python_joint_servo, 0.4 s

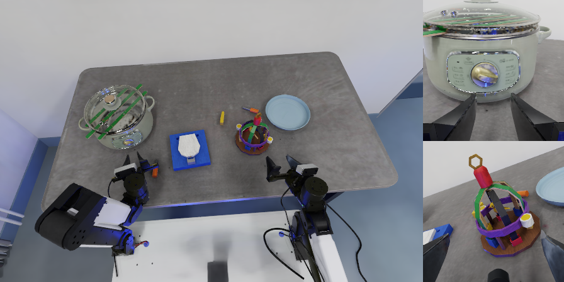R joints 2 -1 1 -11 -15 23, 231 -246 132, 94 29 -20, 19 -89 -42, 88. L joints -28 83 1 71 -42 -8, 297 278 101, 95 26 -17, 26 -96 3, 33. Camera -118 -3 891, 50 -2 -87, -7 -100 -2
right.servo_j([0.032, -0.018, 0.012, -0.186, -0.264, 0.401])
right.gripper.move(0.088)
left.servo_j([-0.491, 1.440, 0.025, 1.240, -0.730, -0.142])
left.gripper.move(0.033)

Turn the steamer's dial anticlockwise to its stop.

left.servo_j([-0.459, 1.678, 0.062, 1.487, -0.768, -0.101])
left.gripper.move(0.032)
